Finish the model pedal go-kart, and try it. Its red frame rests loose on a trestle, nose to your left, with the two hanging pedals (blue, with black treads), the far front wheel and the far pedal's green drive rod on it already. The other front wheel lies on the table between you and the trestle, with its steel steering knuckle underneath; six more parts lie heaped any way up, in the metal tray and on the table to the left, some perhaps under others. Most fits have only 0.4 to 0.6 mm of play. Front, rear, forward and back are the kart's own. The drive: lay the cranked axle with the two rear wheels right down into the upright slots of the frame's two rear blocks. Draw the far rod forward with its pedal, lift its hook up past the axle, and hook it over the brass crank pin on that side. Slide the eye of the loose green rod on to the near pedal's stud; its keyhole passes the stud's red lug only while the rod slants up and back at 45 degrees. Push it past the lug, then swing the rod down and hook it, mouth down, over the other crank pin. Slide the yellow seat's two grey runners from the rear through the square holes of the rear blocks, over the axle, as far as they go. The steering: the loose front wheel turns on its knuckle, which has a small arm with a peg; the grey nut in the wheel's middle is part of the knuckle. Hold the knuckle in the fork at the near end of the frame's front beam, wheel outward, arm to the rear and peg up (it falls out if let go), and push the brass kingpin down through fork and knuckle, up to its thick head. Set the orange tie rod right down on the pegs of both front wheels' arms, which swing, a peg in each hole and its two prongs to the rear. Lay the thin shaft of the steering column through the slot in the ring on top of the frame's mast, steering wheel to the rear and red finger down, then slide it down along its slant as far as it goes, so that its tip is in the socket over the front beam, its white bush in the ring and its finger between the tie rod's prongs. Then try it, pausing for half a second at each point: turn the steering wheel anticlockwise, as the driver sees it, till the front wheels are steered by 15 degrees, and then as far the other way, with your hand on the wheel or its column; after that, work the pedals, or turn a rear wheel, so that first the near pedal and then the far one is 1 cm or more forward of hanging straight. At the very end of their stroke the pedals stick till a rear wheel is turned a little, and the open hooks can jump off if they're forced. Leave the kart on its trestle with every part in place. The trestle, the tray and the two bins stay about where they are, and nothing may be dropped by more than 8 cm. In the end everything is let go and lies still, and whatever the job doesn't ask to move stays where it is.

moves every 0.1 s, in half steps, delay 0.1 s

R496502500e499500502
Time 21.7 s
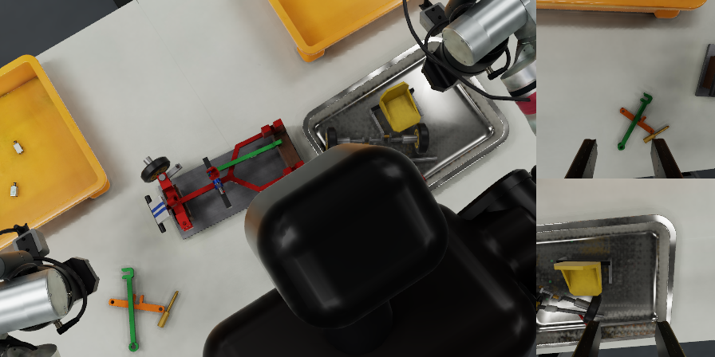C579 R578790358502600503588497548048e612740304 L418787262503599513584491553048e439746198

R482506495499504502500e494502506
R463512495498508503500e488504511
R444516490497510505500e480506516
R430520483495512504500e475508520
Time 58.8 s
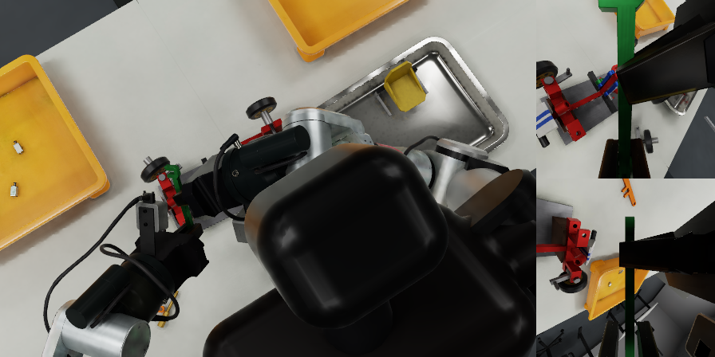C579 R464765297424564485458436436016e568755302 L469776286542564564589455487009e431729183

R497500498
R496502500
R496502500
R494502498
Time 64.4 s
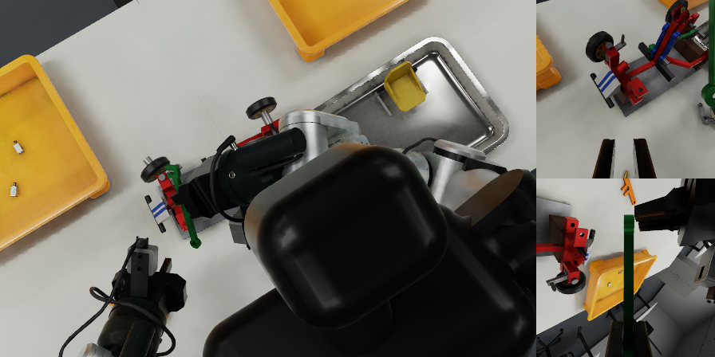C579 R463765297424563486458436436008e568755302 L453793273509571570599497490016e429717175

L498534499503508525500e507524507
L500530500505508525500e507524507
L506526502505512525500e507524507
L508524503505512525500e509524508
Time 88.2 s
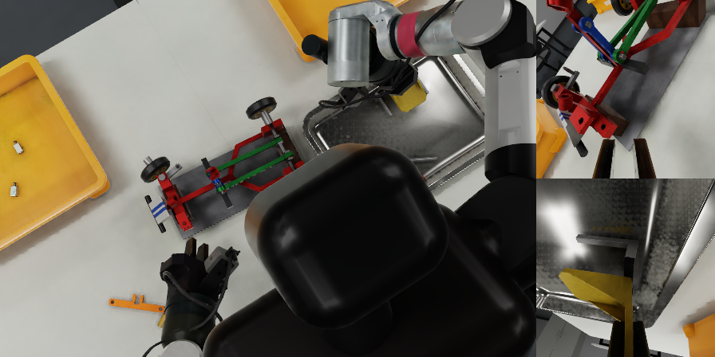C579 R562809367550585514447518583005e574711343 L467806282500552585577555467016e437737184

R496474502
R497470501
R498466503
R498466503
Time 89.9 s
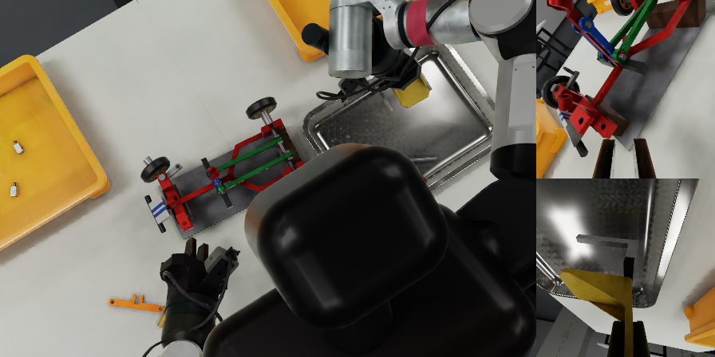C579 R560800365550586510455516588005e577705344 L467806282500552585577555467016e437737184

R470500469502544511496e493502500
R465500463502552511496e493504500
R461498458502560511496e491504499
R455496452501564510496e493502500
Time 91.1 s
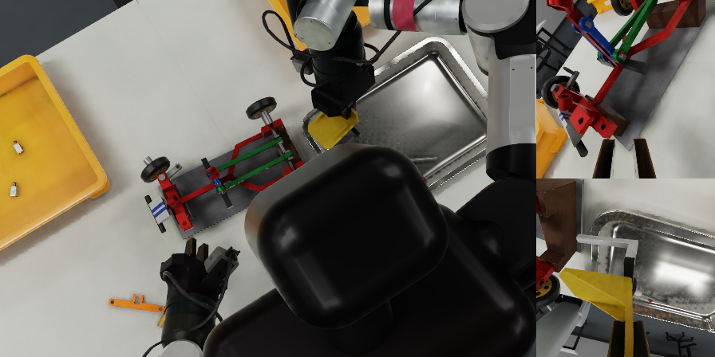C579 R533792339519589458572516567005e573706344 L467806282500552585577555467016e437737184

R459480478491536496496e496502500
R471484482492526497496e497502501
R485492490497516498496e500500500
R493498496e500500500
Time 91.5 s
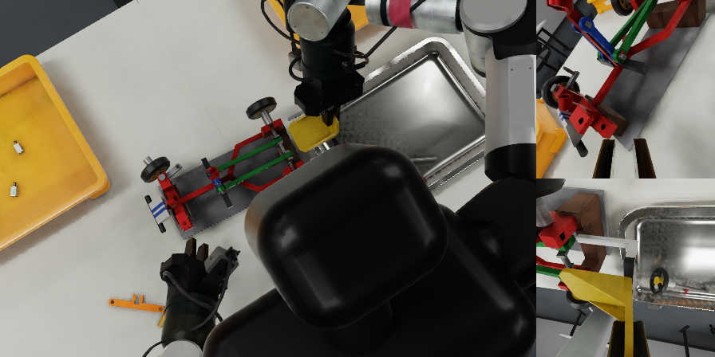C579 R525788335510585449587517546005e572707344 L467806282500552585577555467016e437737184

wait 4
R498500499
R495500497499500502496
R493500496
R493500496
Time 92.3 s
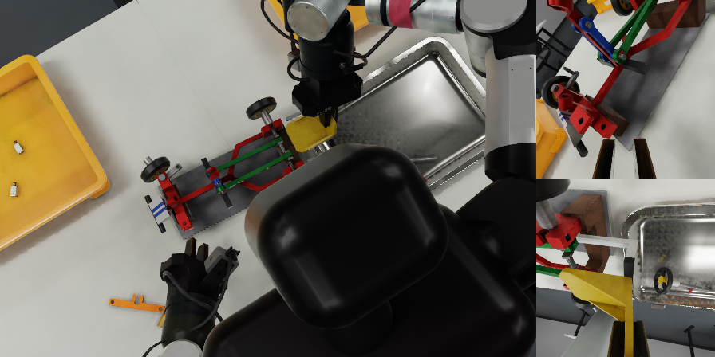C579 R525788335509585448587518545005e571707344 L467806282500552585577555467016e437737184

R493500496499498502496
R493500496
R495500497
R494500498
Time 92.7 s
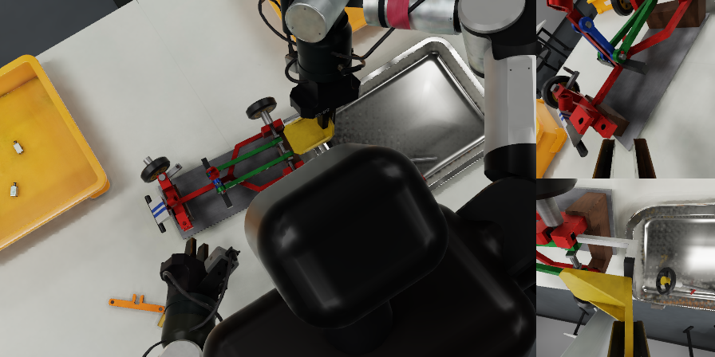C579 R524788334509585448587519546005e571707344 L467806282500552585577555467016e437737184

R494500498
R492500497
R494498498
R493498500
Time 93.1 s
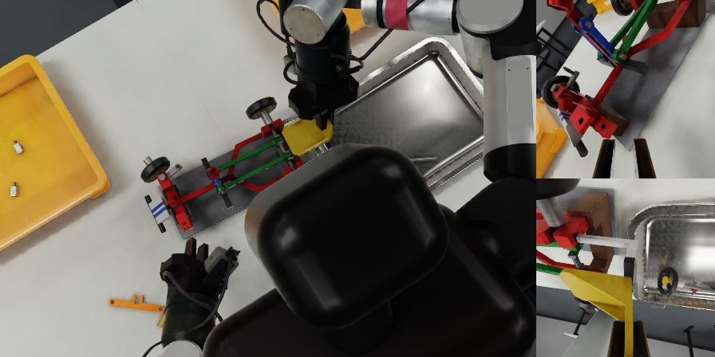C579 R523788333509585448587519546005e570707344 L467806282500552585577555467016e437737184

R491498499
R492500497
R492500497
R497500498
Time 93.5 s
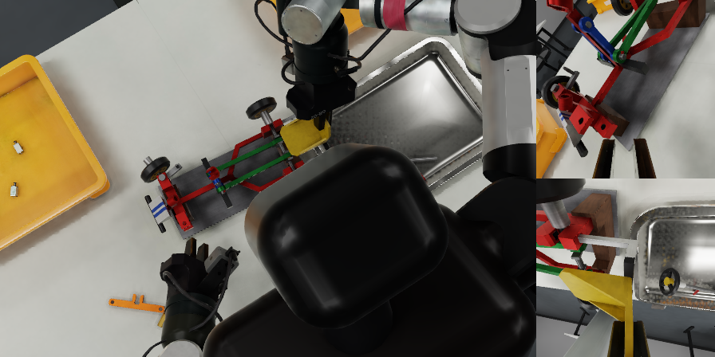C579 R522788333509585448587519546005e570707344 L467806282500552585577555467016e437737184

R498498499
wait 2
R496500500
R492500497
R491500496
R491500496
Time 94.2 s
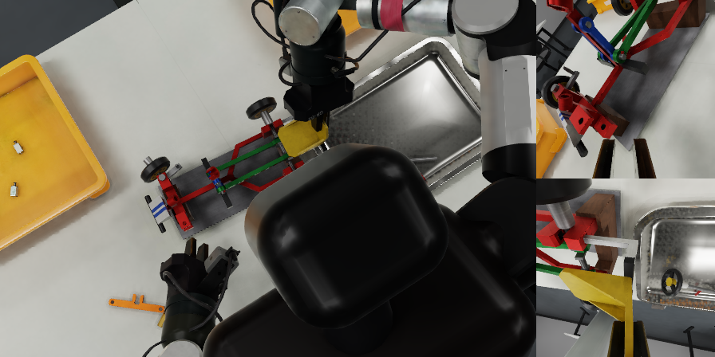C579 R521788333509585448587519546005e569708344 L467806282500552585577555467016e437737184

R491500496
R491500496
R492500497
R492500497
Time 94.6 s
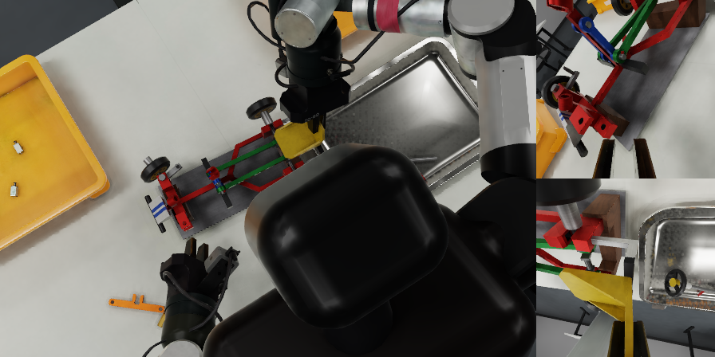C579 R519788332509585448587519546005e568708344 L467806282500552585577555467016e437737184

R495500497
R495502497
R494502498
R494500498
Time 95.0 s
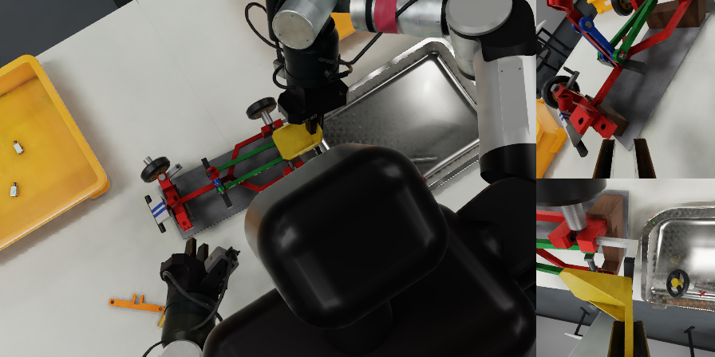C579 R518788331509585448587519546005e567708344 L467806282500552585577555467016e437737184

R497500498
R497500498
R494502498
R494502498
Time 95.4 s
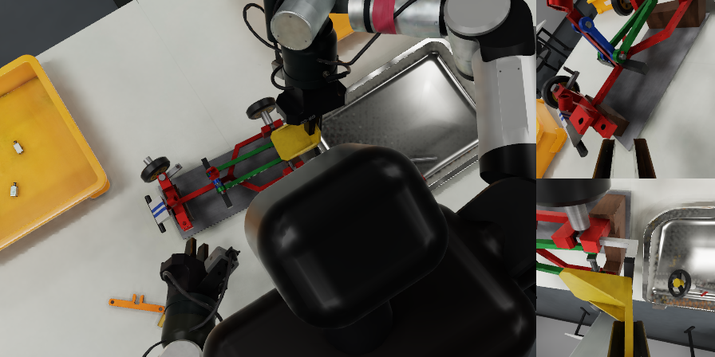C579 R518788331509585448587519546005e567708344 L467806282500552585577555467016e437737184

R494500498
R495500497
R495502497
R494502498
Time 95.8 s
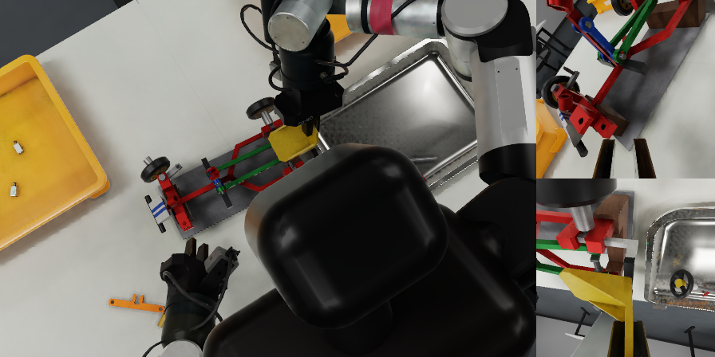C579 R517788330509585448587519546005e566708344 L467806282500552585577555467016e437737184

R496500500
hold
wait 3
R495502497
R492502497
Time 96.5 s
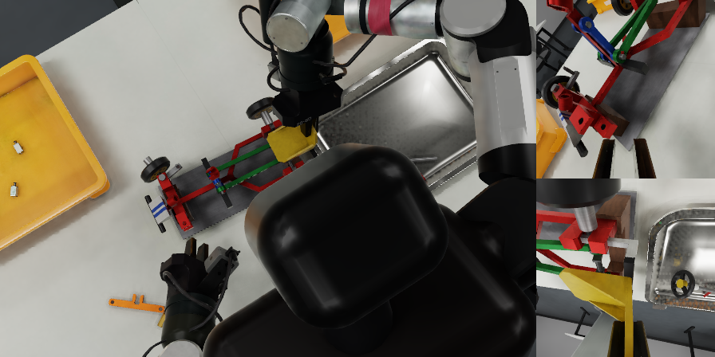C579 R516788330509585448587519546005e565708344 L467806282500552585577555467016e437737184

R491500496
R493500496
R493502496
R493502496
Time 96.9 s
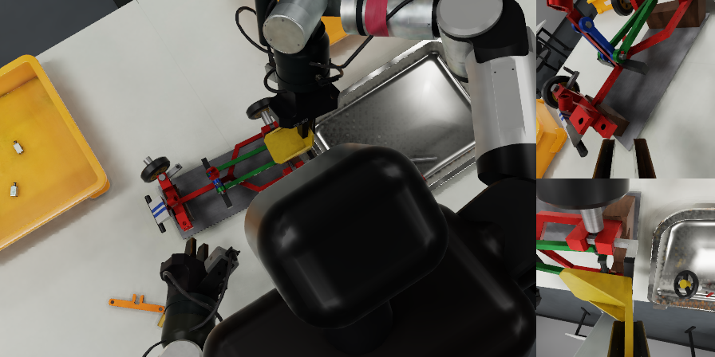C579 R515788329509585448587519546005e564709344 L467806282500552585577555467016e437737184

R494500498
R494502498
R495502497
R495502497
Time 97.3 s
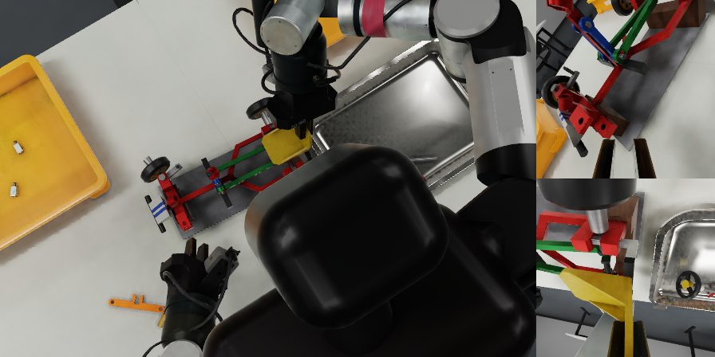C579 R514788329509585448587519546005e563709343 L467806282500552585577555467016e437737184

R495502497
R495502497
R495502497
R494502498
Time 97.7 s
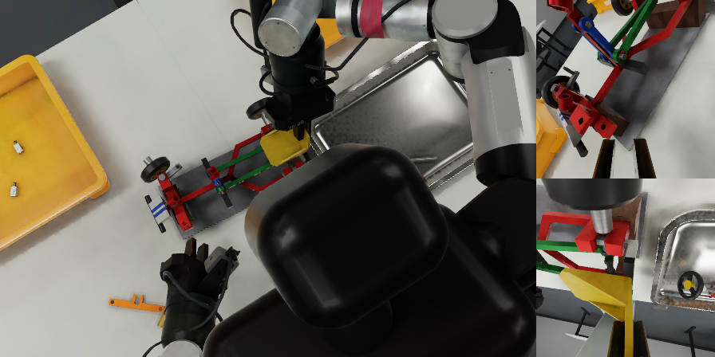C579 R513788328509585448587519546005e563709343 L467806282500552585577555467016e437737184

R494502498
R495502497
R497502498
R497502498
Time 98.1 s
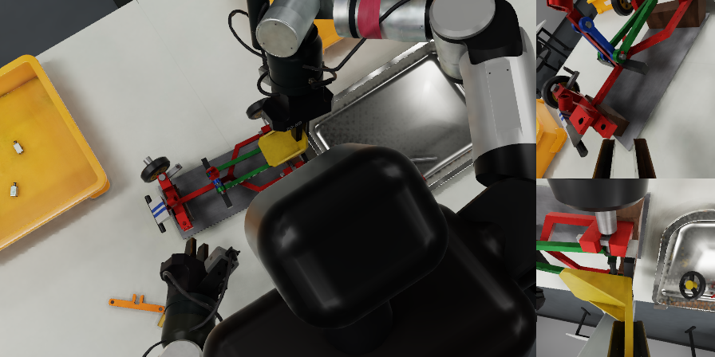C579 R512788328509585448587519546005e562709343 L467806282500552585577555467016e437737184

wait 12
R497502498499500502514
R497500498499500502507
hold
hold
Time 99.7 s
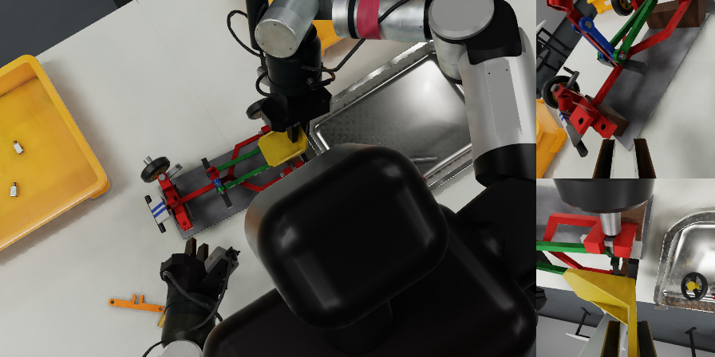C579 R512788328509585448587519546012e562709343 L467806282500552585577555467016e437737184

hold
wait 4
R500490507
R499480513
R495474518
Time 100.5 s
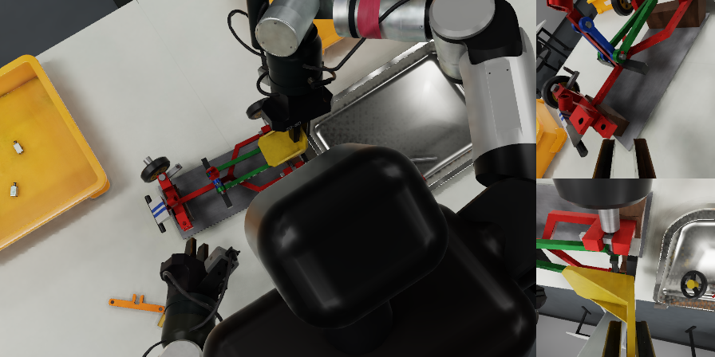C579 R512787329509584447587519546012e562708343 L467806282500552585577555467016e437737184

R495474518
R495474518
R497484512
R497494505
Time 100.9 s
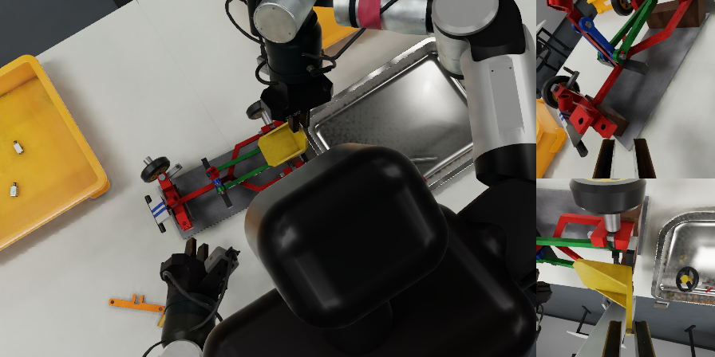C579 R511782332509585447587519546012e562706344 L467806282500552585577555467016e437737184

hold
hold
R504484498504490498500e498486503
R519456489513466494500e495456508
R534436484522450493500e496434509
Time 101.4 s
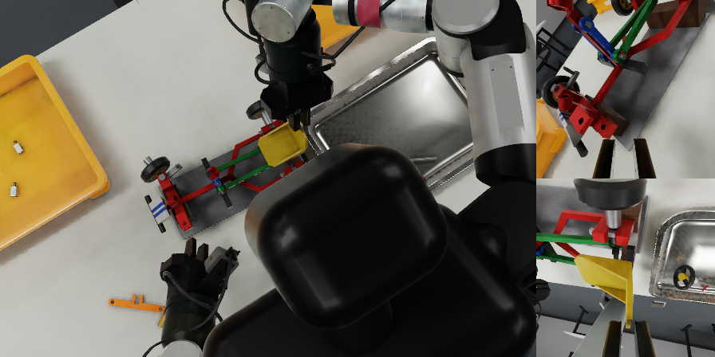C579 R513778330516586452582516555012e561703344 L467806282500552585577555467016e437737184

R531444489519458493500e497442508
R517474499509480497500e499472502
R505496503503494499500
hold
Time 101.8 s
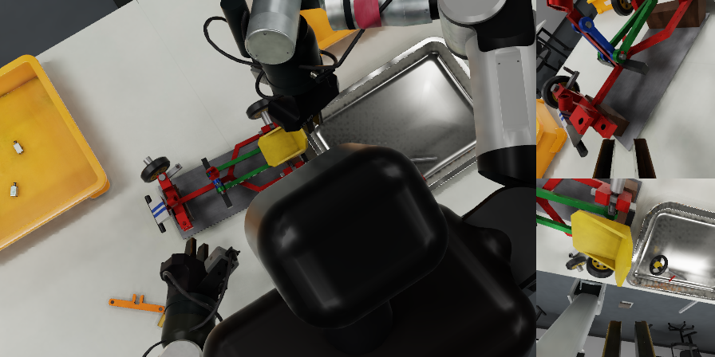C579 R517771329526589462571509570012e561696345 L467806282500552585577555467016e437737184

hold
hold
R501516484502490501500e496508500
R499550435499460509500e483534494
R496580374491430518500e471564486
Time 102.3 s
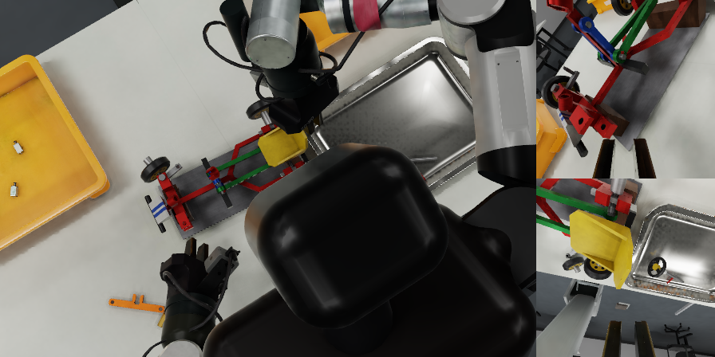C579 R517776325528590467561510578012e559699344 L467806282500552585577555467016e437737184

R494582332483416527500e466580478
R494562329479422532500e470574476
R497532376484448525500e481550481
R500510445492478512500e494522491
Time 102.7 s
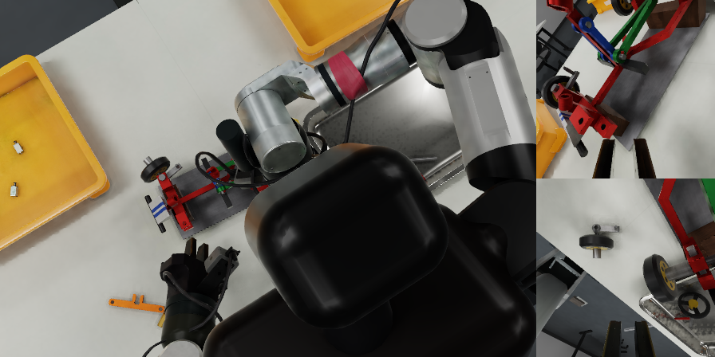C579 R516788295526592471512527596012e554710341 L467806282500552585577555467016e437737184

R500502488
hold
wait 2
R494526487502508504500e500512496
R483578460506526513500e500538486
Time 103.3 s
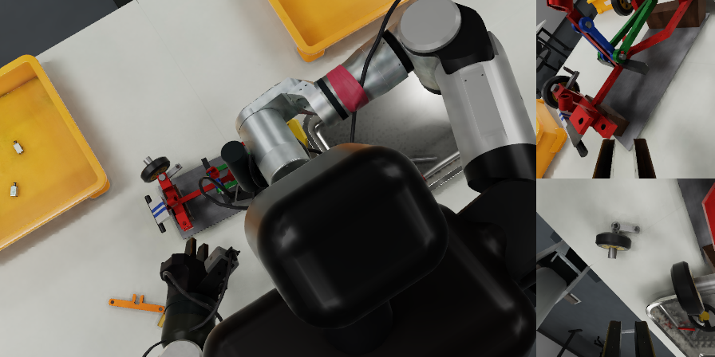C579 R515790293523593472511526596012e554714340 L467806282500552585577555467016e437737184

R484612430502534518500e499556476
R494588429497524515500e500548478
R503538462497508505500e498522489
R502508489
